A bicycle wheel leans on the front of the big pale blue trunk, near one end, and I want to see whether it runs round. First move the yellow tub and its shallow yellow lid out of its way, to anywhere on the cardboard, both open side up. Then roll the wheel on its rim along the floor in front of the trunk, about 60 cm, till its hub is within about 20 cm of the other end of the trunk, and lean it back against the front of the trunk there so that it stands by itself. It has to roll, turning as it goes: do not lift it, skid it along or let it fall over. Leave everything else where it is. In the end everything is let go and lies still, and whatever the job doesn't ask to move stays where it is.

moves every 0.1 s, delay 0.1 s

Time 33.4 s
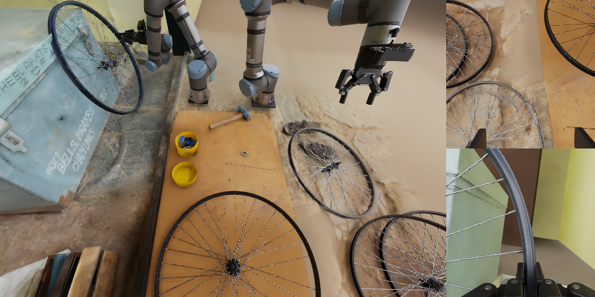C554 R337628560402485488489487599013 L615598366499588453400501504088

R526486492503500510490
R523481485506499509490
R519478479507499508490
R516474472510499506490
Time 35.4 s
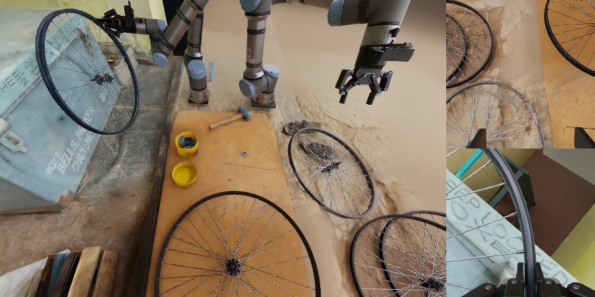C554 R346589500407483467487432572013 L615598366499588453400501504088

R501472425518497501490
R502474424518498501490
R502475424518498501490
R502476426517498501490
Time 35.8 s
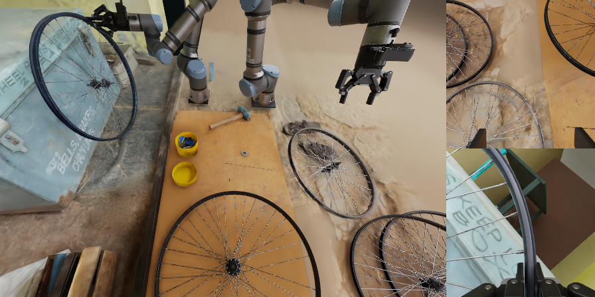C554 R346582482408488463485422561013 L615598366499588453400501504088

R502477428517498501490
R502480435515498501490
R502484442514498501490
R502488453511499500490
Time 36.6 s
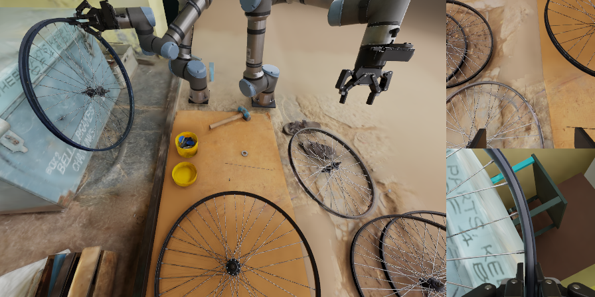C554 R347575456409495459485411544014 L615598366499588453400501504088

R500499496
hold
hold
hold
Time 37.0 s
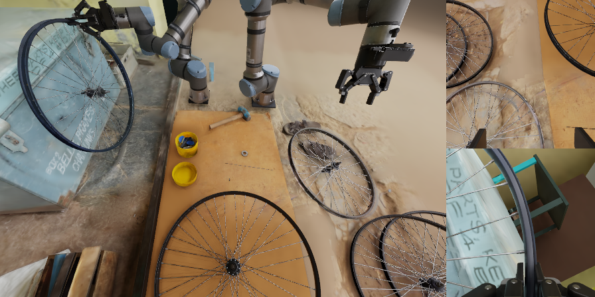C554 R347575455409496459485411543014 L615598366499588453400501504088

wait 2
R499499494501499500490
R499497488502498501490
R498495476504496501490
R496493466506494500490
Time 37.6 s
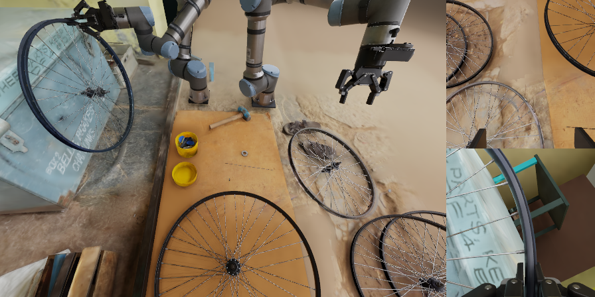C554 R346574454409496458485410541014 L615598366499588453400501504088

R495491453509492500490
R494489443511491500490
R495488433513490500490
R496487427514490501490
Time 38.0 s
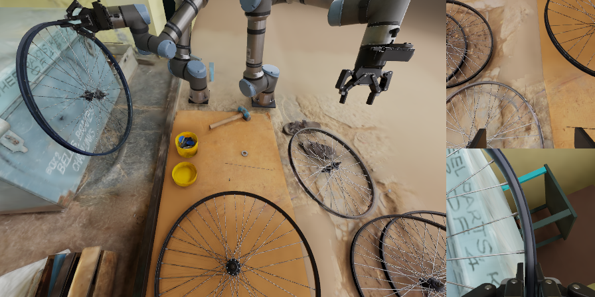C554 R345572442412500452483407533014 L615598366499588453400501504088

R498488423515490501490
R499489421515490501490
R502491420515491501490
R503493419516491501490
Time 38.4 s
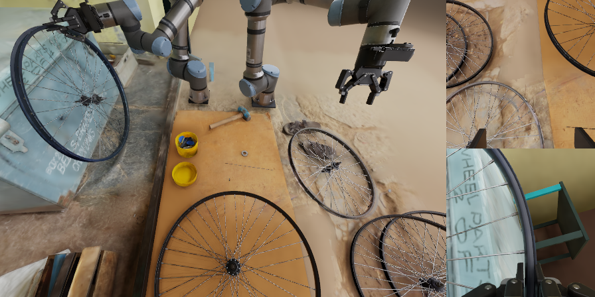C554 R345569423416505446481404519014 L615598366499588453400501504088

R506494419516492502490
R507495419516492502490
R509495420515493502490
R510495421515493502490
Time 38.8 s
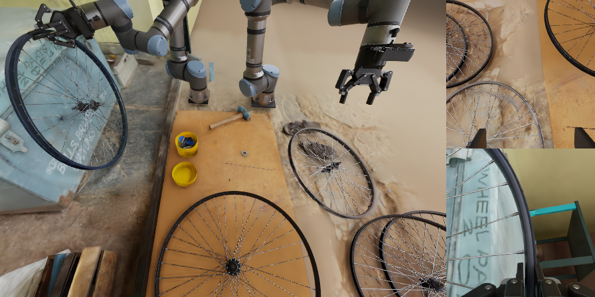C554 R346568404420512441482402505014 L615598366499588453400501504088

R512497420515494502490
R513499420515494503490
R514501420515495503490
R514502421515495503490
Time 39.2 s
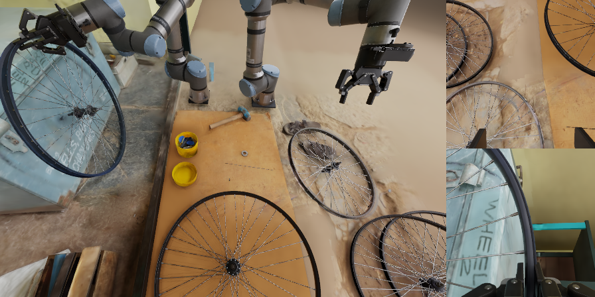C554 R349568384423518439484402491014 L615598366499588453400501504088

R515503421515496503490
R515504421515496503490
R515505422515497503490
R515505422515498503490
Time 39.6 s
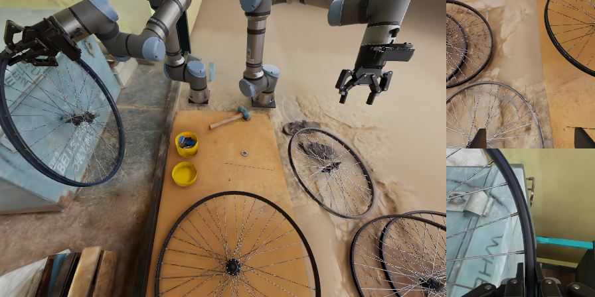C554 R352570365424525439487403478013 L615598366499588453400501504088

R515507422515499503490
R515509422515499503490
R514510422515500502490
R513511422515500502490
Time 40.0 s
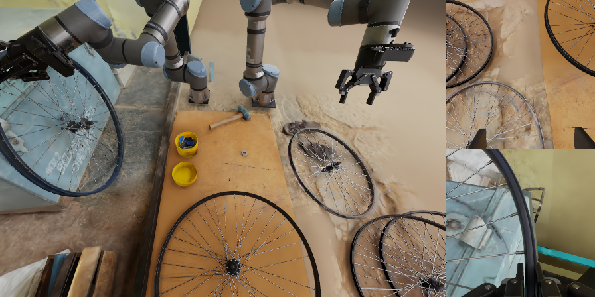C554 R356572346424531442489407465013 L615598366499588453400501504088

R511512423515501502490
R510513423515502502490
R508514427514503502490
R506514431513503502490
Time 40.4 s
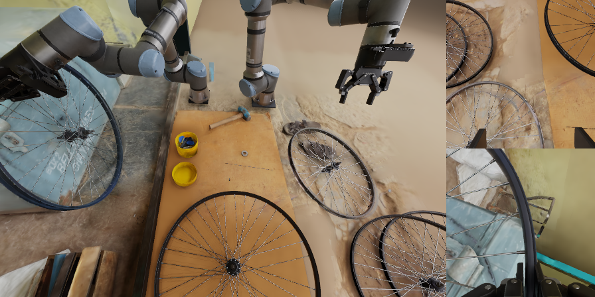C554 R358575327423537447490412453014 L615598366499588453400501504088

R504514441512503502490
R502514448510503501490
R501511460508503501490
R500509469506503501490
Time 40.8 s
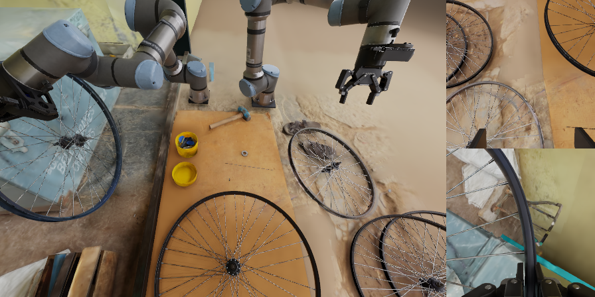C554 R359578313421540453490417445014 L615598366499588453400501504088

R500506480504502500490
R500504488
R500502494
R500501497
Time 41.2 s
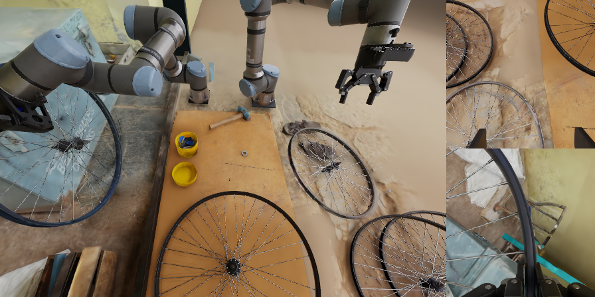C554 R359580309421542456490419442013 L615598366499588453400501504088

hold
hold
hold
hold
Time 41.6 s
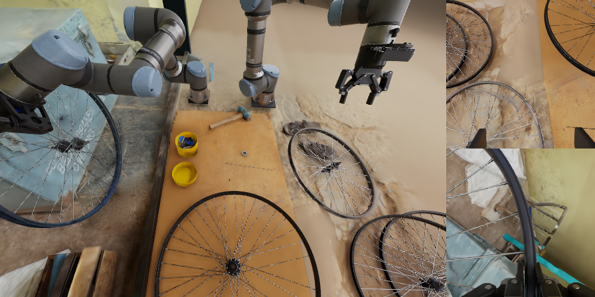C554 R359580308421542456489419442013 L615598366499588453400501504088

hold
R496500500
R491501500500500498490
R483502499500500497490
R475504499501501495490
R470505499501501494490
R467506499501502493490
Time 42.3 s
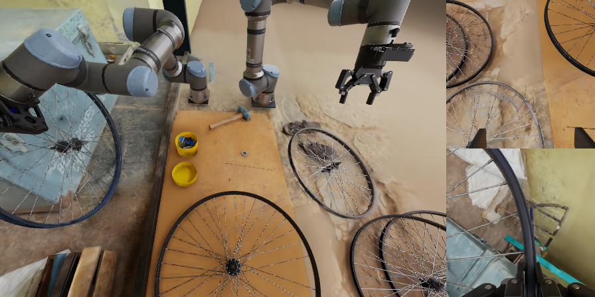C554 R356581308422544456487420442013 L615598366499588453400501504088

R466507500501502493490
R466507500501501493490
R469507500501501494490
R473507500501501494490
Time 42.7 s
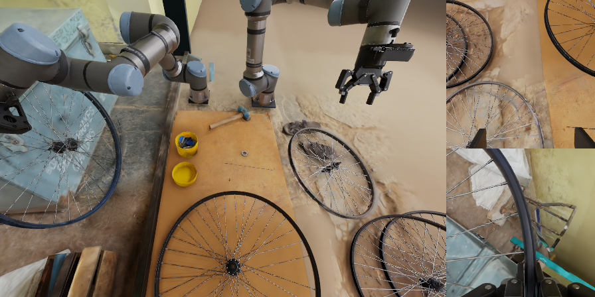C554 R348582307424549457482421442013 L615598366499588453400501504088

R477506500501501495490
R481506500500501496490
R483506500500501496490
R484506501500501497490
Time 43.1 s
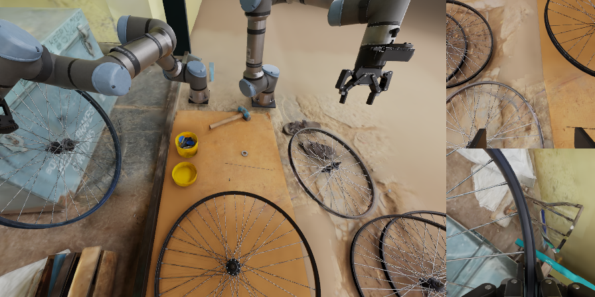C554 R343583307426552458478422442013 L615598366499588453400501504088

R486506501501501497490
R487505501
R490505500
R492504500
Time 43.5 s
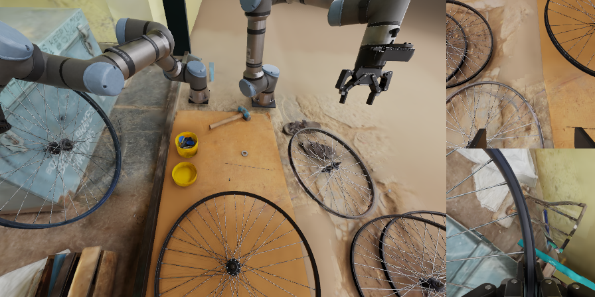C554 R340584307427554458476422442013 L615598366499588453400501504088

R494504501501500499523
R496503501500500499523
R497503501500500499523
R497503501500500500523
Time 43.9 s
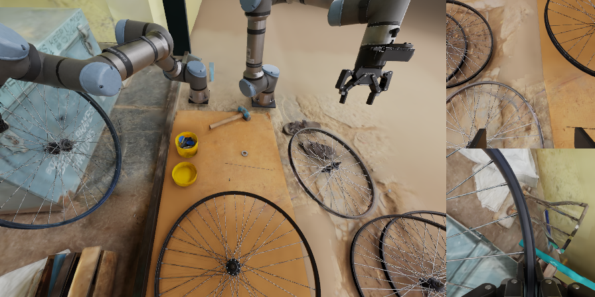C554 R339584307427554458475422442021 L615598366499588453400501504088

R498502501500500500516
R498502501
R498501501
hold
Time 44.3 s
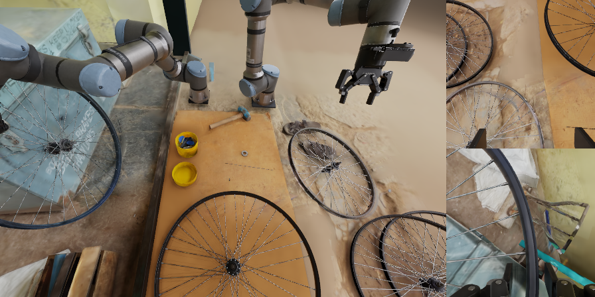C554 R338585307427554458475422442037 L615598366499588453400501504088

hold
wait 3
R507495503
R514490507
R527482513500500500507
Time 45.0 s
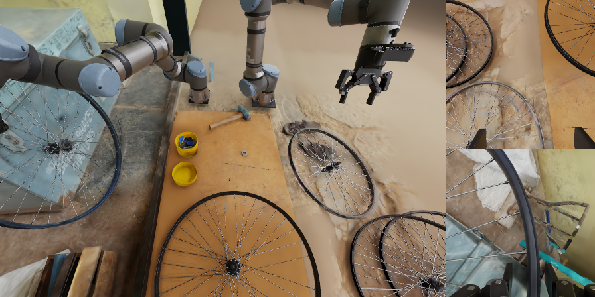C554 R338585308427554459475423442037 L615598366499588453400501504088

R539475518500500500507
R546474519500500500539
R550475519500500500539
R544480516500500500540
